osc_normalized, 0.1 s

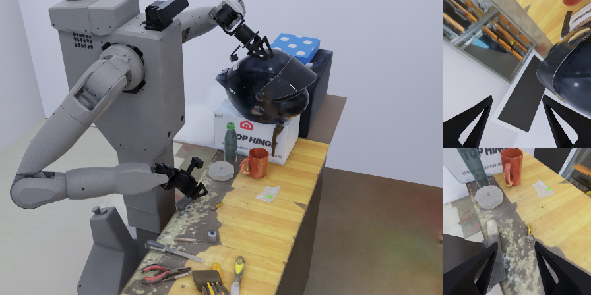R 254 -69 94, 38 65 -66, 86 -52 -2, 68. L 415 223 535, 78 1 -63, -40 78 -49, 89. Camera 855 -1446 1308, -29 77 -56, 94 35 0

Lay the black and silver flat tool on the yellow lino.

[-0.027, 0.030, -0.016, -0.034, -0.015, 0.057, -0.51, 0.002, -0.005, -0.011, 0.000, 0.000, 0.000, -0.97]
